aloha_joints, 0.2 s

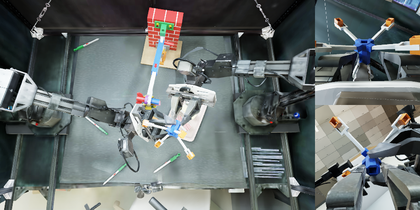R joints -20 0 34 110 91 -97, -85 -76 350, -83 48 28, 31 82 -48, 20. L joints -10 11 28 4 -66 65, -103 -65 347, -23 -87 43, -46 -29 -84, 39. Camera -165 -10 877, 23 -1 -97, -1 -100 1
[-0.177, 0.196, 0.485, 0.070, -1.154, 1.137, 0.63, -0.344, 0.000, 0.598, 1.920, 1.582, -1.688, 0.32]

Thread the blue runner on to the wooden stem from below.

[-0.172, 0.188, 0.474, 0.064, -1.141, 1.135, 0.64, -0.344, 0.000, 0.598, 1.920, 1.582, -1.688, 0.00]
